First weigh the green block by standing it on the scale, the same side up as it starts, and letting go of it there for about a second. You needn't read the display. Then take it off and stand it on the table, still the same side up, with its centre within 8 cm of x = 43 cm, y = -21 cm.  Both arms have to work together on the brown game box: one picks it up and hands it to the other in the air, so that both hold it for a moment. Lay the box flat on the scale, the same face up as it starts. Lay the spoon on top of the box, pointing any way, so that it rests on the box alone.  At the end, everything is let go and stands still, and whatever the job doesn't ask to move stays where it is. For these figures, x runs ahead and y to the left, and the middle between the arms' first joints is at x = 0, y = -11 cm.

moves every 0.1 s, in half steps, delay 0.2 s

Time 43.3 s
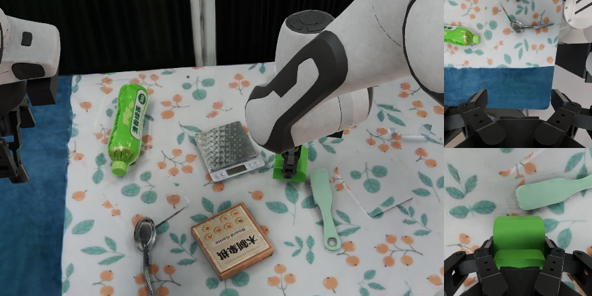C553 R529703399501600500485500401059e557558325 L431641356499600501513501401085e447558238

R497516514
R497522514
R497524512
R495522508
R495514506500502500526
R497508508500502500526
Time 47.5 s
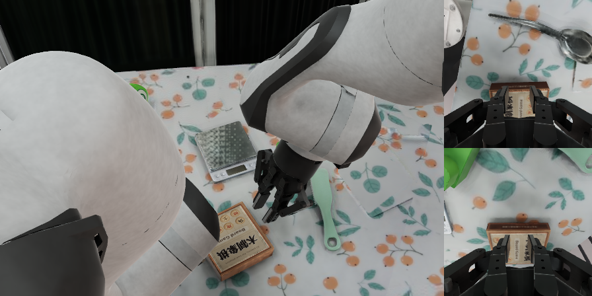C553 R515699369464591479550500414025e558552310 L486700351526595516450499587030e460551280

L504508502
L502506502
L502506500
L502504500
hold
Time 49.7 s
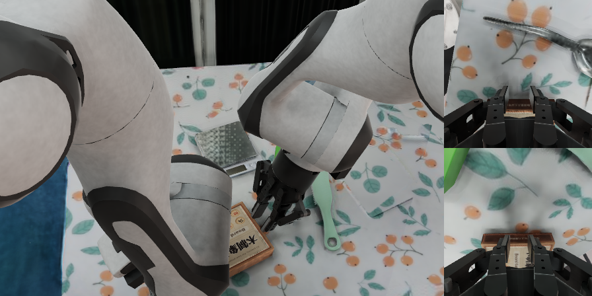C553 R515707368463590476550498414025e555555318 L486710351527595515449501586030e451556308

R490514501 L522500520
R488514499 L520500518
R490512499 L520498518
R490512499 L522494518
R492512499 L523488516502502496500
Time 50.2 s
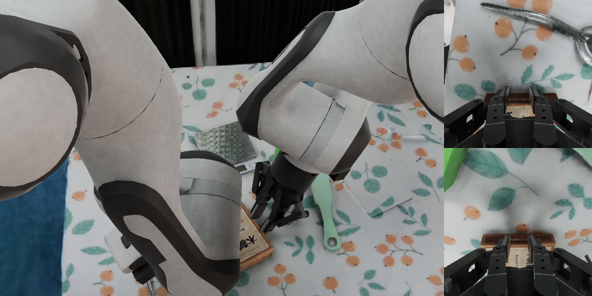C553 R515707368462590477550499413025e555555318 L488710352526595515450500586030e452557310

R492512499 L525480516505502492500
R494512499 L527470516507500489500
R498512500 L531462517507500487500
R502512500 L535452517510502483500
R504512500 L541442518512502481500
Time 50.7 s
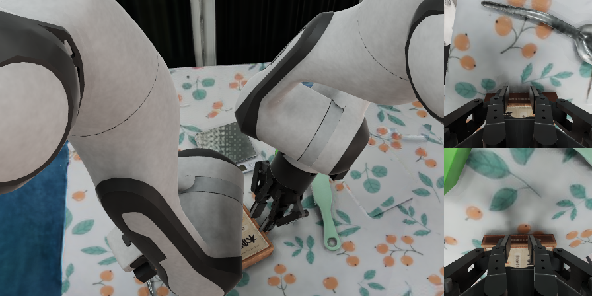C553 R514707369463590478550500414025e555555318 L488709352526595515449501586030e451556308

R508512503500500500500 L548436520514504477500
R510512501498500504500 L554430523516504477500e575466336
R514512501495500506500 L564426526516504475500
R514512501493500505500 L570426528514506477500
R514510501491498507500 L576430531512506481500
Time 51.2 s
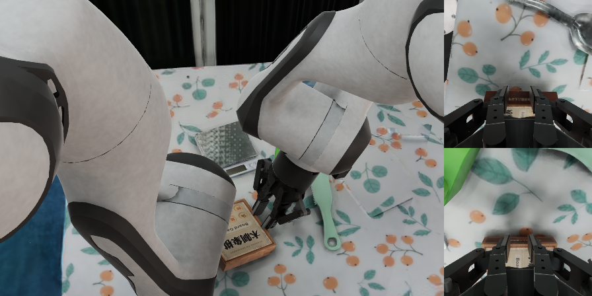C553 R516707370463591480550501413025e555556319 L491702354534592520448500585030e453553296

R514508499491498507500 L580434531507506485500
R514508497489498509500 L583440532503504488500
R514508497489498511500 L587444532501504490500
R514506495489498511500 L589452532499502492500
R514506495489498511500 L590458530497502492500
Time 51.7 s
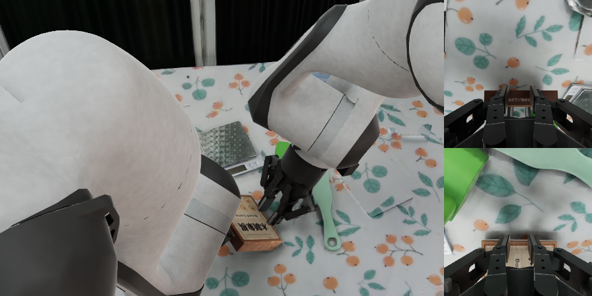C553 R519708373460589479549502413025e556556321 L498693360538589525449497586030e461551280

R500500500500500500500 L500500500500500500500
R500500500500500500500 L500500500
L483510488
L483510488
L485510489
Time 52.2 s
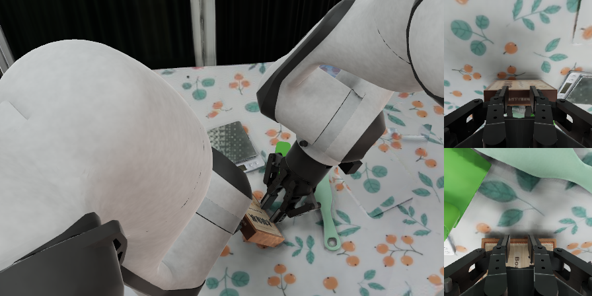C553 R519708374457588477550502413025e557557322 L500691362538589527449496586030e462551278

L489508491
L493506491
L493506491
L493506491
L495506491
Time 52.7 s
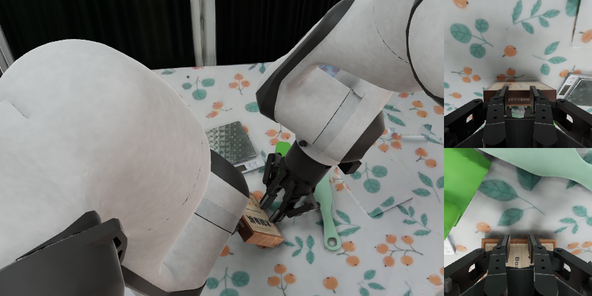C553 R519708374457588477550502413025e557557322 L499691361538589527449496586030e462551278

L497504494
L498502496
hold
hold
L504498500
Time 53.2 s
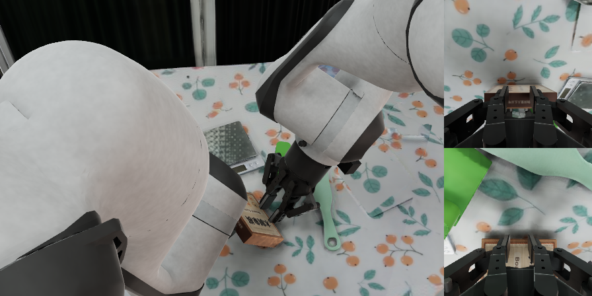C553 R519708373457588477550502413025e557557322 L498692361537589526449496586030e462551278

L504498500
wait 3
R500502496 L504500502
R500502496 L506504505
R498504496 L511504507
R498506496 L517504512
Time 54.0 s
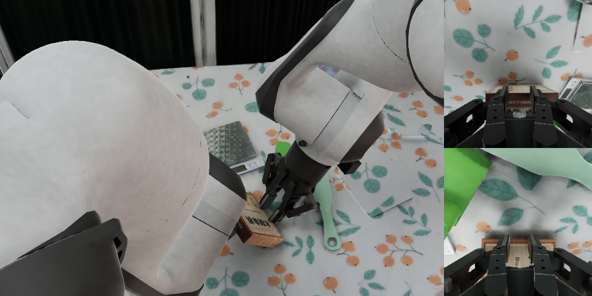C553 R519708373457588477550502413025e557557322 L499692360537589526449496586030e462551278

R500506496498500502500 L525498516
R500504496 L534492521496498500500
R504504498496500504500 L544486526
R506504499494500503500 L553480531494498497500
R508504501493500505500 L561476536494498495500
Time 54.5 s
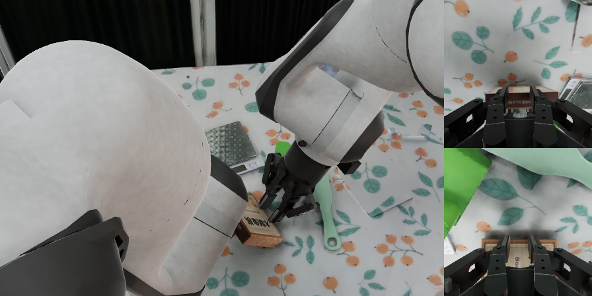C553 R519708374457587477550502413025e557557322 L499692360536590525451495587030e462551279

R508504501491498505500 L567474538494496495500
R510504499491498507500 L569476536495496493500
R500500500500500500500 L500500500500500500500
L500500500
L487508491
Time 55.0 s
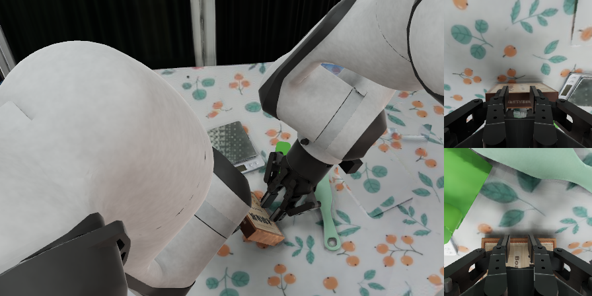C553 R520708374456587477548502412025e557557323 L501690362535591524452496587030e463551278

L487508491
L489506493
L492504497
L494502499
L494502499
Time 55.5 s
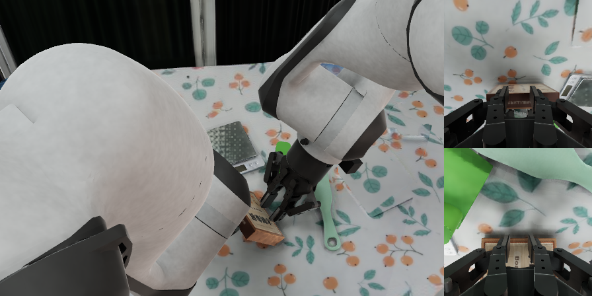C553 R519708374456587477549502413025e557557323 L500691361536590524451496587030e463551278

L496500500
L496500500
hold
hold
hold
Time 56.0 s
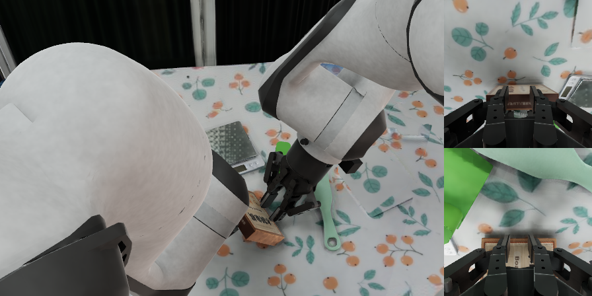C553 R519708374456587477549502413025e557557323 L499691362536590524451496587030e463551278

hold
hold
hold
hold
hold
hold
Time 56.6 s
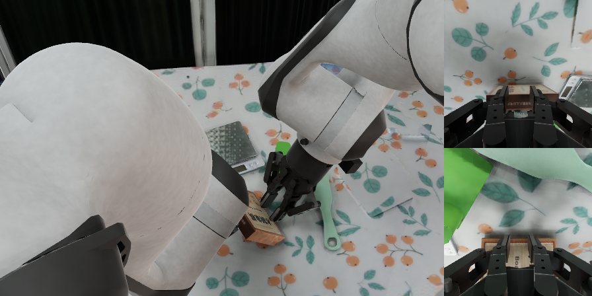C553 R519708374456587477549502413025e557557323 L500691361536590524451496587030e463551278

R500500498 L502500502
R498502498498500502500 L508500505
L513496509498498500500
R500502498 L521492514
R500502500496500504500 L529490517
R502502500496498504500 L534488521
R504502500495498506500 L538488522496498500500
R504502502493498505500 L540488524
R506502503493498507500 L544488526
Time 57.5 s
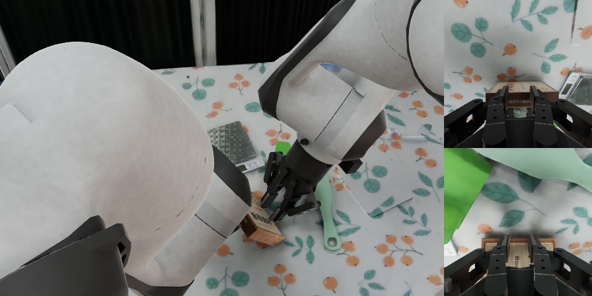C553 R519708374456587477549502413025e557557323 L501690363535591523452496587030e463551278

R506500503493496507500 L548488526496496496500
R500500500500500500500 L500500500500500500500
L500500500
L487506493
L489506493
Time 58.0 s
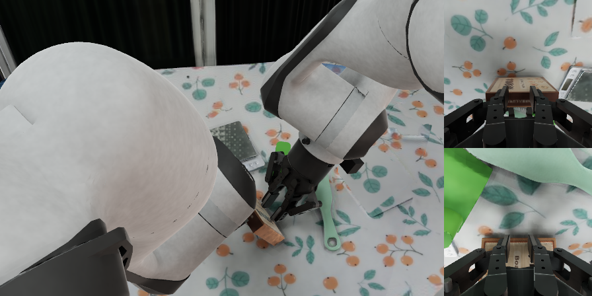C553 R520708375456587477548501412025e557557324 L503689364535591523451496587030e463551277

L491504493
L494502497
hold
hold
hold
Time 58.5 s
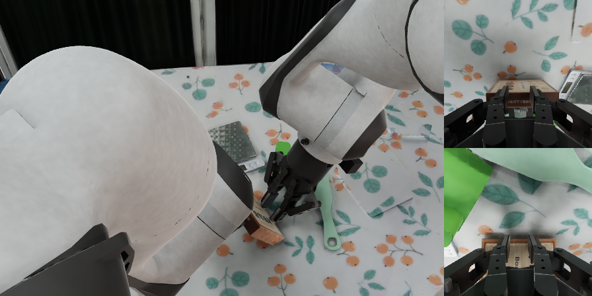C553 R520708375456587477548502413025e557557324 L502689363534591523451496587030e463551277

L502498502
R500498498 L506498505
R500498498498500502500 L509498507
L511496509498500502500
R500496500 L515494511
R502496500 L519492512
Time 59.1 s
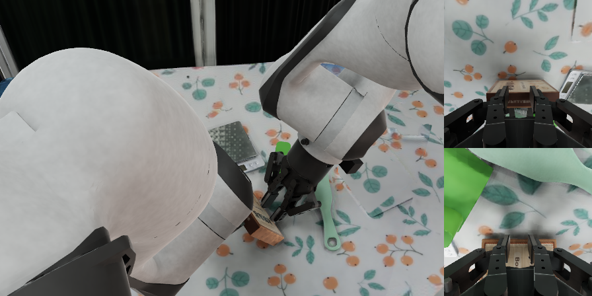C553 R520708375456587477548502412025e557557324 L502689363534591523452496588030e463551277

R502496500 L521492514
R502496500 L523492514
R504496500498498502500 L523492514498498502500
R504496502 L525490516
R504496502 L527492516
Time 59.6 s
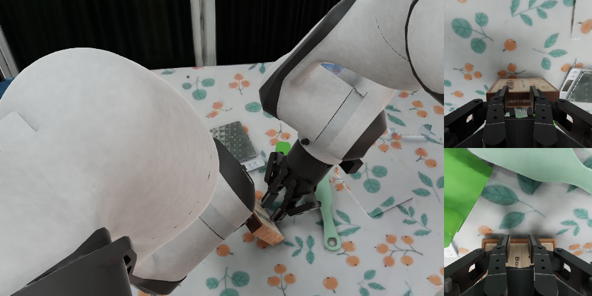C553 R520708375456587477548501412025e557557324 L503689364533592522452496588030e464552276

R504494502 L527492516
R504494502 L525494516498498502500
R504494502498496500500 L523494516
R504494504 L523494514
R502494504 L523496514
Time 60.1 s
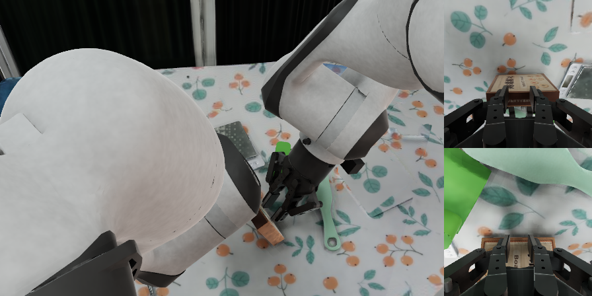C553 R520708374456587477548501412025e557557324 L506687365532592522453496588030e464552276

R503494506 L523496514
R503494506498496500500 L523496516498498502500
R503494506 L523496516
R503496508 L525496516
R503496508 L523498514
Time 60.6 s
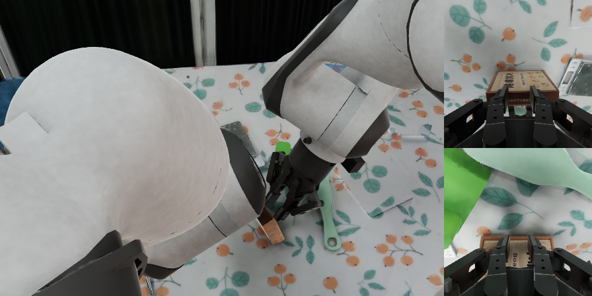C553 R521708374456587475549500413025e557557324 L508687366531593521453495588030e465552277

R503496508 L523498514496496500500
R501496508 L519498512e494500524
R501498506 L517500512
R501498506 L513500509
L511500507
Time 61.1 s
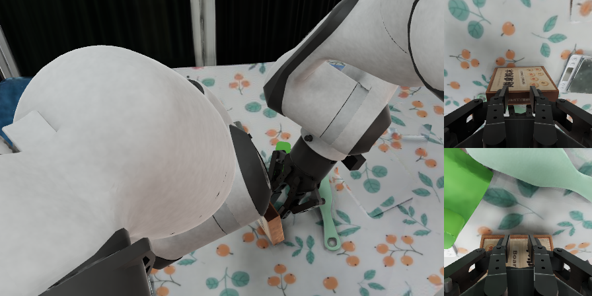C553 R521707375457586475550500413025e558557324 L510686367529593521452495588030e466552277

L509502507
L510502505
L508502505
L506502503
hold
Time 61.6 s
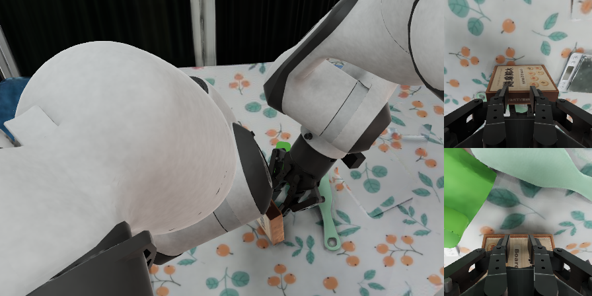C553 R521707376456586475550500413025e558557324 L511686368530593521452496588030e465552278

hold
hold
hold
hold
hold
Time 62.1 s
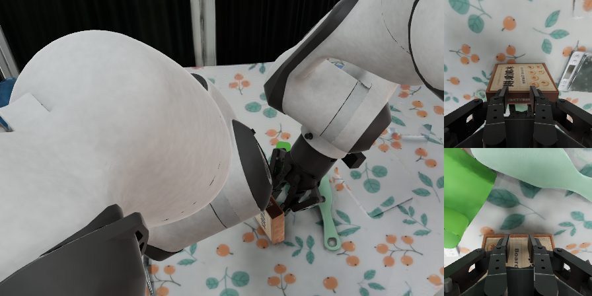C553 R521707376456586475550500413025e558557324 L511686368531593520452497588030e465552280

R506496501493500507500 L498500498
R510490505491500515500 L498498498
R509478507486500523500 L498490498
R509470509488498525500 L498482498
R505470509485498529500 L494464497502500500538
R499472508485498531500 L492446497502500500538
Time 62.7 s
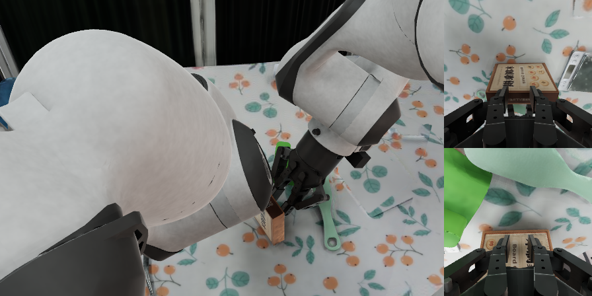C553 R523704375449581470549498413025e560558325 L511686368531593520452498587030e465552278

R495482506485498535500 L498448500509540511535
R493492505485498535500 L504456502516580522526e530512434
R489502507485498535500 L511468507522614528517
R487508509487500533500 L517478514521628530508
R483510513489500529500 L516486518519634530500
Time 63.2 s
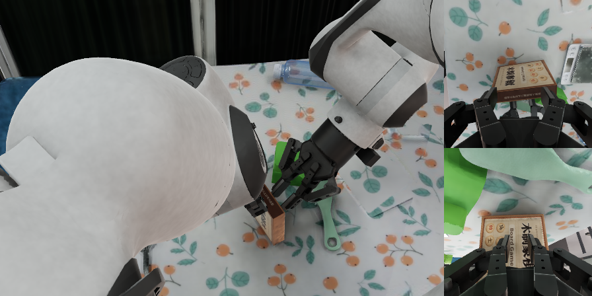C553 R524698374436567461550497413025e564559328 L511682368528595514479492598068e467552274

R481512512492502527500 L518492518515638530500
R481508514496502520500 L523504516514636527500
R483506514501502516500 L527510514512634527500
R483504514503502510500 L525510510506610519500
R483502514503504508500 L523506508505586512500
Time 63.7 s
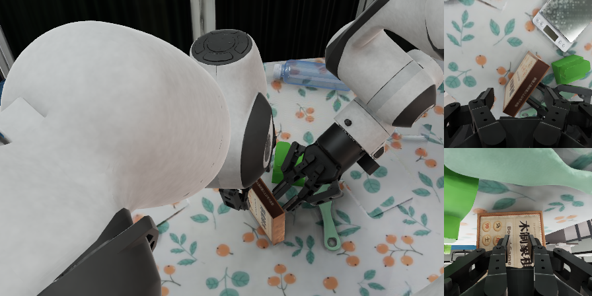C553 R524700374430556456551496414025e566564335 L511682370512599507562487577068e465552280

R483500513503504508500 L517500508502554504500
R483500513503504508500 L512496505500530500500
R487502509503502506500 L506496505500516500500
R491504505 L502498502502510500500
R494504503 L500500502502506502500
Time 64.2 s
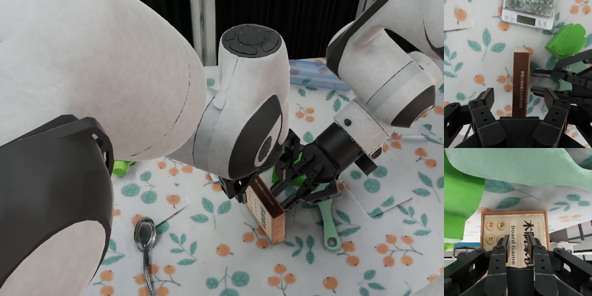C553 R522699375428554457550499413025e566565336 L514683371510599505585489551068e459552289

R496502502
hold
hold
L498500504
L498500504
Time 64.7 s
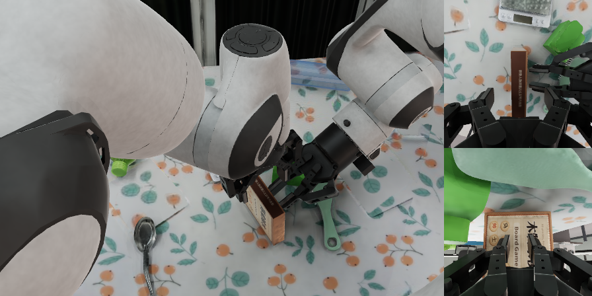C553 R522700376427554458550500413025e566565337 L515683371510599505587489548068e459552289

hold
hold
hold
hold
hold
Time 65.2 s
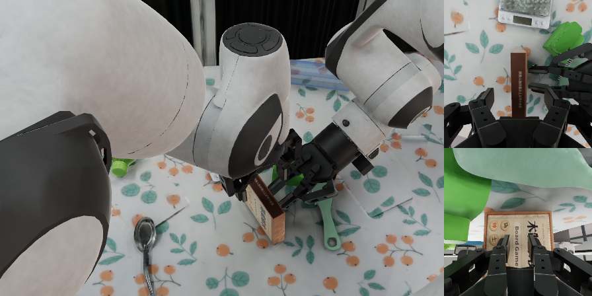C553 R521700376427554457550500414025e566565337 L514683371509599505587490548068e459552289

hold
hold
hold
hold
hold
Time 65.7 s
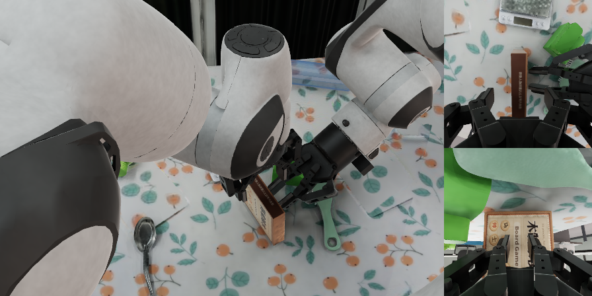C553 R521700376427554457550500414025e566565337 L514683371509599506587490549068e461552288

L500508498
L500516498
L500526500498500502500
L498530504
L497528508501500508500
L497522508501500508500
L497514508501500506500
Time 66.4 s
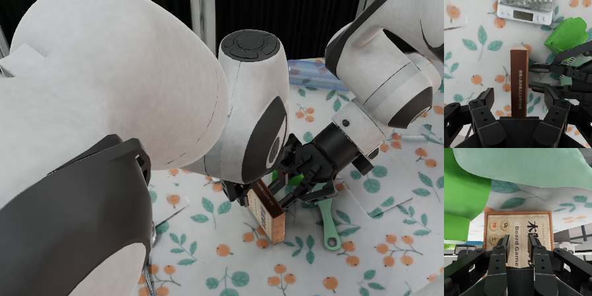C553 R521700376427554457550500414025e566565337 L515687370510599504587490549068e465553287

L499506508
L497502506
L500500504
L500500502500500502460
L500500500500500502460
